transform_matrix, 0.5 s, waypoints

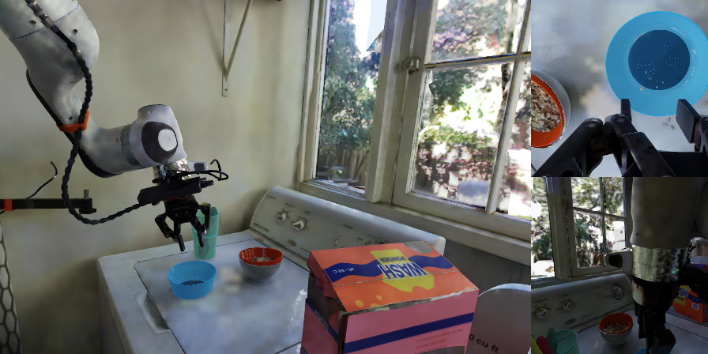R 530 217 116, 25 -13 -96, -83 49 -28, 43. Camera 258 -485 422, 56 81 -16, 83 -56 7
matrix: -0.504 -0.826 0.253 0.530 -0.864 0.487 -0.128 0.217 -0.018 -0.284 -0.959 0.116; gripper: 0.043

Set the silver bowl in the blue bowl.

matrix: -0.499 -0.842 0.207 0.650 -0.867 0.484 -0.123 0.203 0.003 -0.240 -0.971 0.119; gripper: 0.045
